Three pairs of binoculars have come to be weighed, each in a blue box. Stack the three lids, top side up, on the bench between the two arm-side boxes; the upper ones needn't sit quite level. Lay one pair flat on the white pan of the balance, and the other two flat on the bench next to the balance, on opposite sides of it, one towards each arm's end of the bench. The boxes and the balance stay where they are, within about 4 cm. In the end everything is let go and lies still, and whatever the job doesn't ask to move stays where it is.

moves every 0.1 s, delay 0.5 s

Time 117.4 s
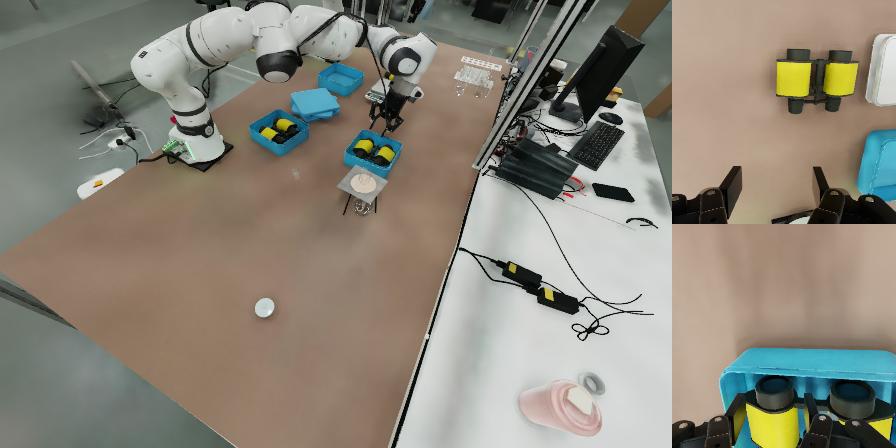C554 R551677496469595493583524450054e461585466 L605638681470595489454476415062e515524709

R492521495
R491520494
R491519493499503499500
R491518492499503499500
R492516493499503499500
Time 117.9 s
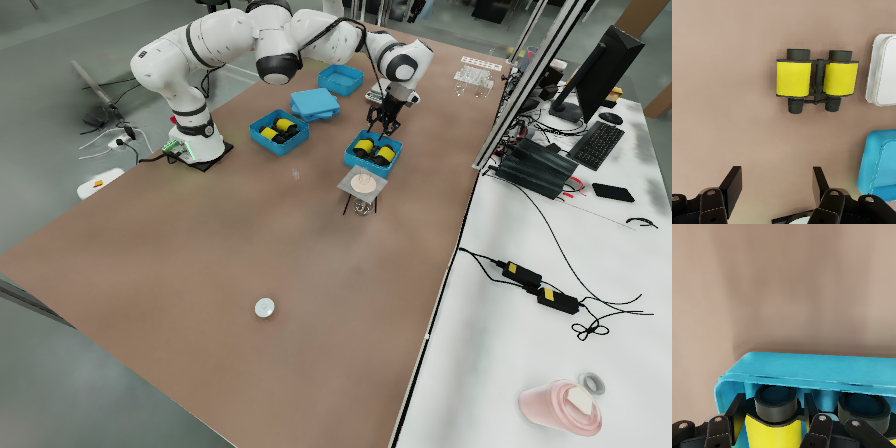C554 R549682496468595493584525451054e461586465 L605638681470595489454476415061e515524709

R493514495
R494511496
R495509497
R496507497
R497506497
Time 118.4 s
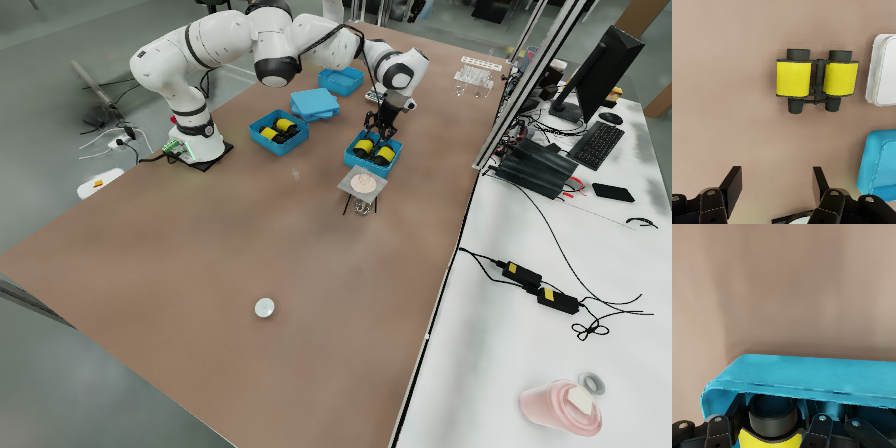C554 R547688495468595494584525451054e461586463 L605638681470595489454476415061e515524709

R497505497499502499460
R497504497499502499460
R497502497499502499460
R497500497499501499460
R497496497499501499460
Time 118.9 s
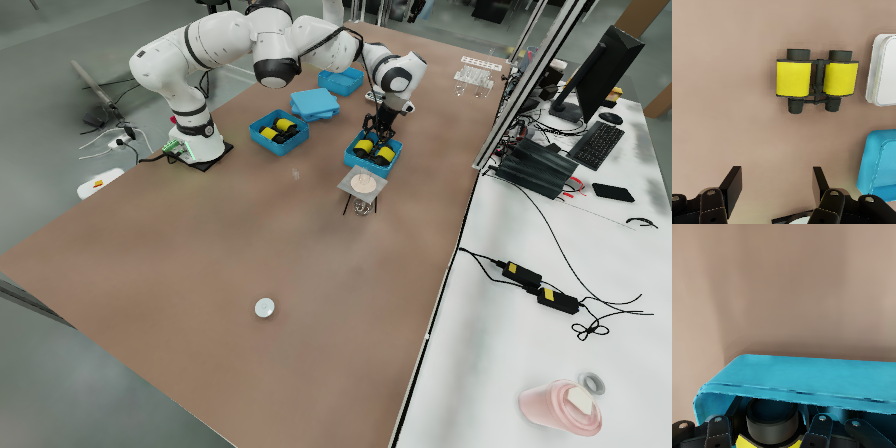C554 R546690495468594494584525451054e461586462 L605638681470595489454476415061e515524709

R497493497499500500460
R497488497
R497483498
R497477498
R497472499
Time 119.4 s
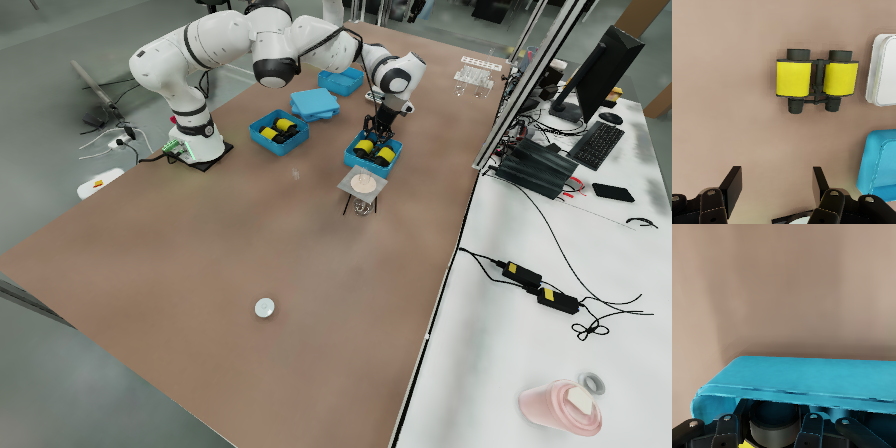C554 R546691495469595494583524450043e460586461 L605638681470595489454476415061e515524709

R495468500
R493466500
R491461501
R490458501
R490452501501500503490
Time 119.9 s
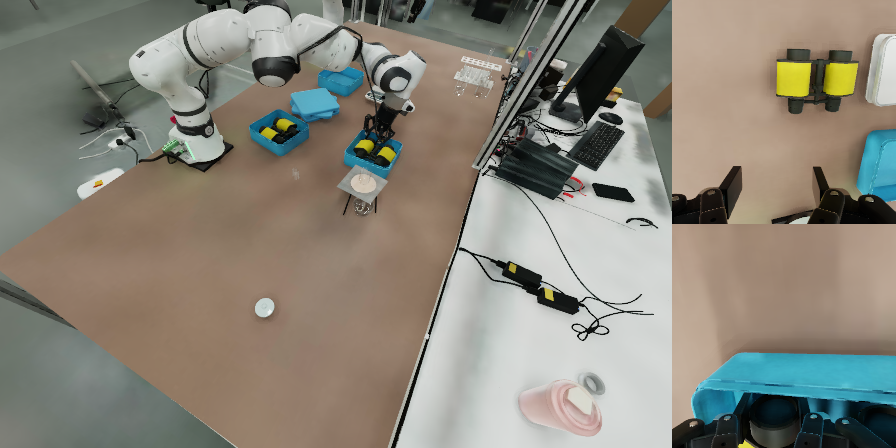C554 R547688494470595494583523449043e460584460 L605638681470595489454476415061e515524709

R489447502501501503490
R489448502501500503490
R489450502501500503490
R489463503501500504490
R490475503502500504490
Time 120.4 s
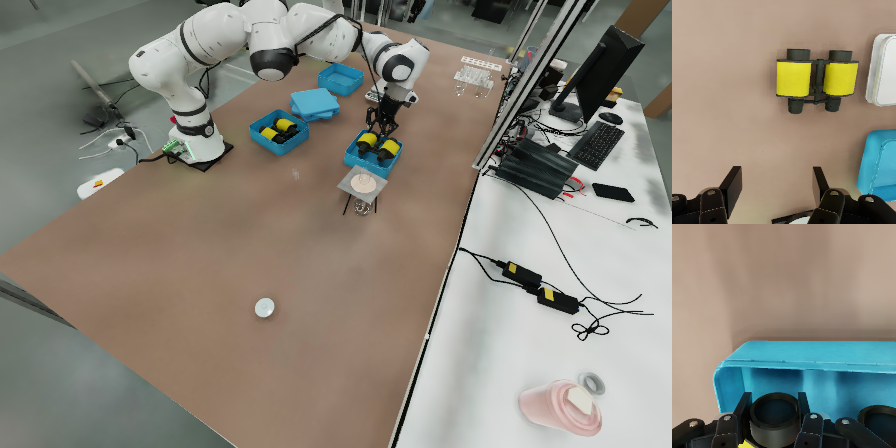C554 R548678493472596493584521449043e458580460 L605638681470595489454476415061e515524709

R491485503502500504490
R491490504502500504490e498495504
R492490504502500504490
R492490503502500503490
R495490501
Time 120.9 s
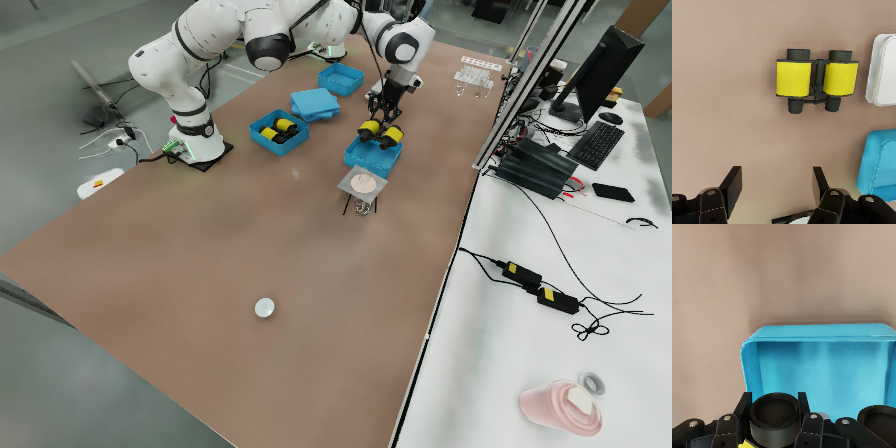C554 R547665493472596492584520449043e456574461 L605638681470595489454476415061e515524709

R498491500
R499494499
R500498499
hold
R500503500
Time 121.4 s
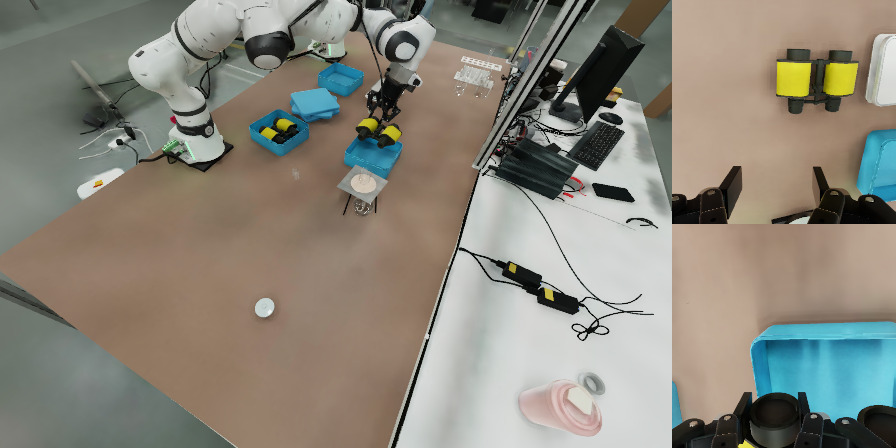C554 R545665494470595494582523448043e456573461 L605638681470595489454476415061e515524709

R501503500
R501502501
hold
hold
hold
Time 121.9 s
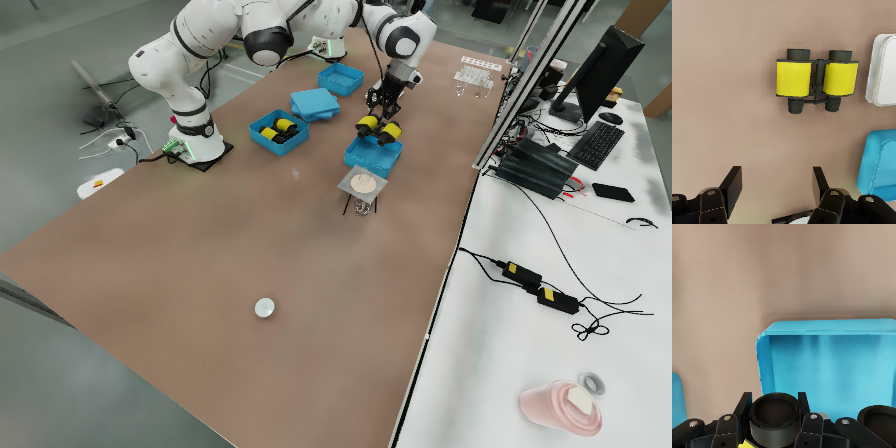C554 R545662494469595494583524449043e455572461 L605638681470595489454476415061e515524709

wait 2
R498503514500496500490
R495504527500492500490
R491506545500483500490
R488508557500475500490
R487510561499469500490
R488510559499466499490
R489510555499465499490
R490509550499464499490
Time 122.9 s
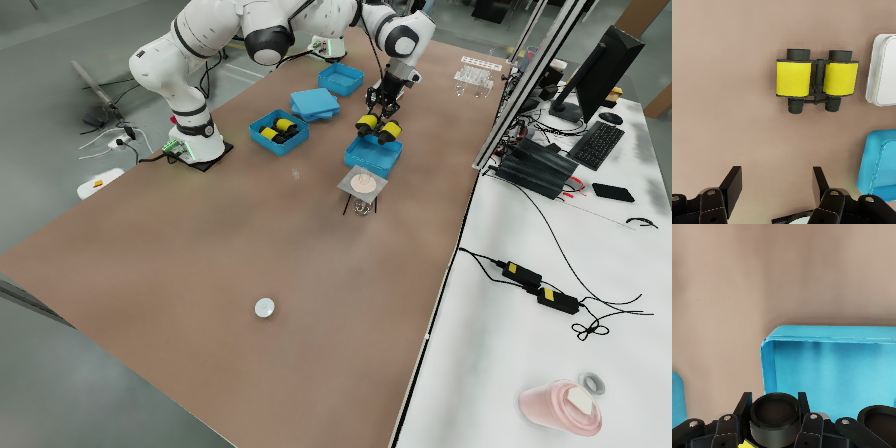C554 R544663498469595493585524453043e456572464 L605638681470595489454476415061e515524709

R492508547499464499490
R492508547499464499490
R492510549500464499490
R492512551500464499490
R494520549500465499490
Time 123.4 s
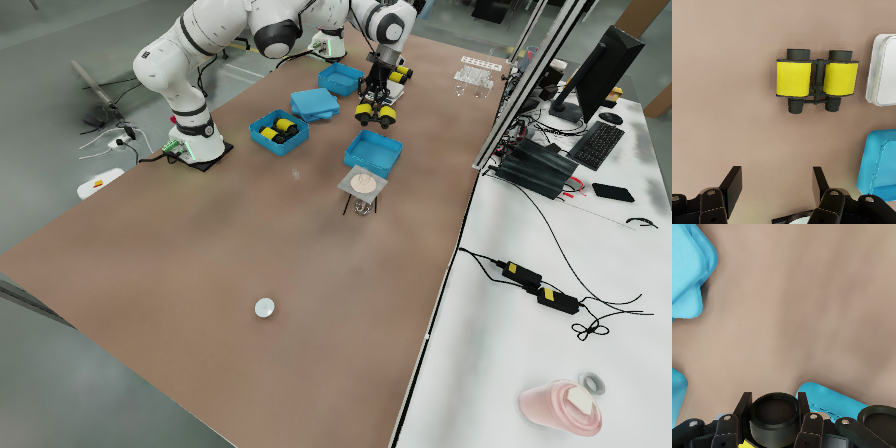C554 R539665522474595482596525490043e457573476 L605638681470595489454476415061e515524709

R495527548500467498490
R499535537501473498490
R502539527502478498490
R506538514502484498490
R508536505502488498490e504511500
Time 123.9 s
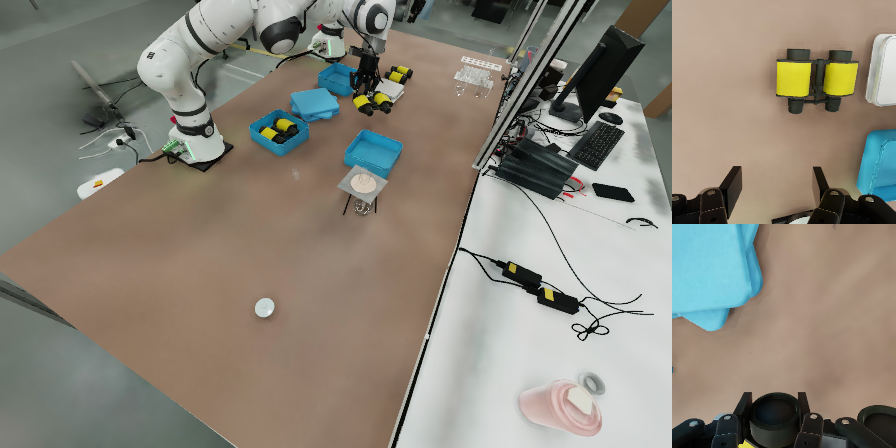C554 R533669544485594470589526537043e457575487 L605638681470595489454476415061e515524709

R509530501502492498490e503508500
R508525501502494497490
R506519504502496497490
R505516505501497497490
R504514505501498497490
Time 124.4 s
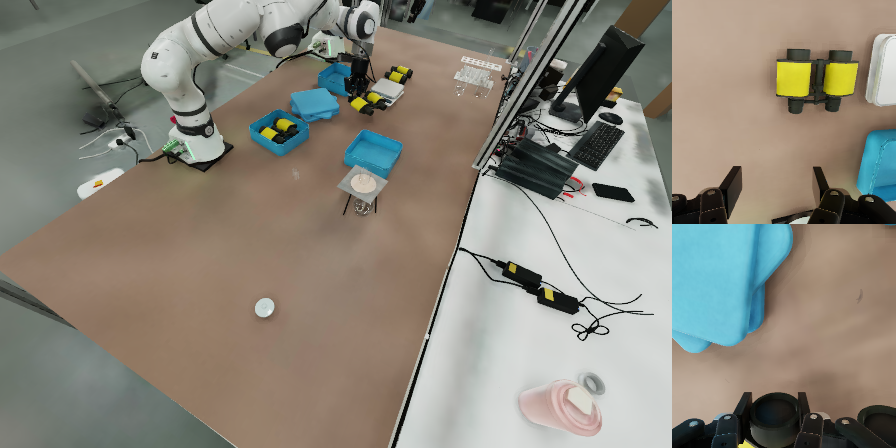C554 R531680554492594467577527558043e457580493 L605638681470595489454476415061e515524709

R505514505501498497490
R505511505501498497490
R506508505501498497490
R507505505501498497519
R507504505502498497519
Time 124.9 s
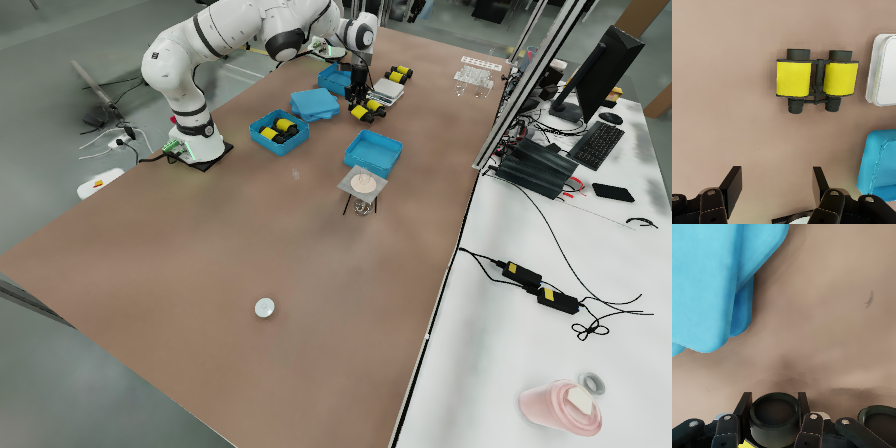C554 R531689553493594468574527562043e458583494 L605638681470595489454476415061e515524709

R507504505502498497519
R507504505501498497512
R504504503
R502504503
R500504502
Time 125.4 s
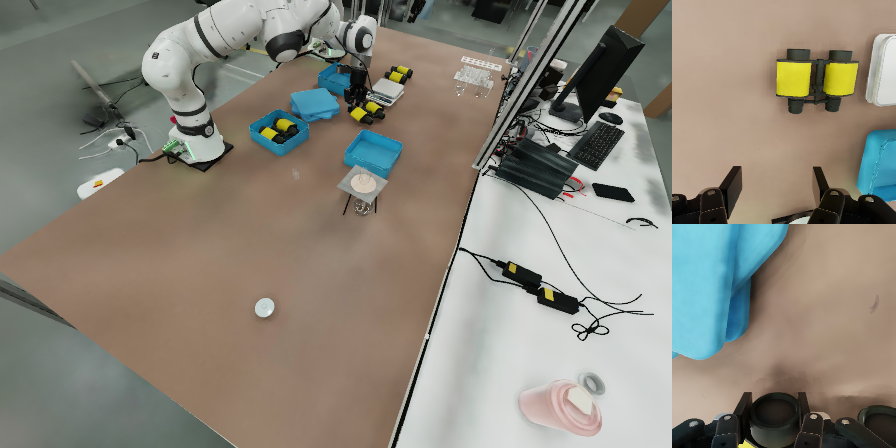C554 R531690553493594467574527562047e458584494 L605638681470595489454476415061e515524709

R499502501
hold
hold
hold
hold
